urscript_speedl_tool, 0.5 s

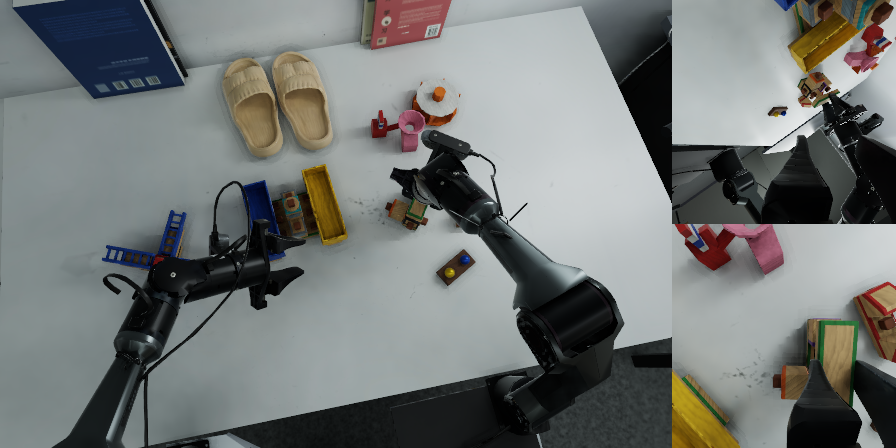R 175 839 321, 10 97 24, 91 1 -41, 31. L -64 750 173, 73 60 33, 8 -55 83, 47. Camera 930, 0 96 29, 100 0 0

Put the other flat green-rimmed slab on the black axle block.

speedl(in_tool([0.001, 0.000, 0.000, 0.00, 0.00, 0.00]), a=5) # right
rq_move(211) # right
speedl(in_tool([0.000, 0.000, 0.000, 0.00, 0.00, 0.00]), a=5) # left
rq_move(134) # left
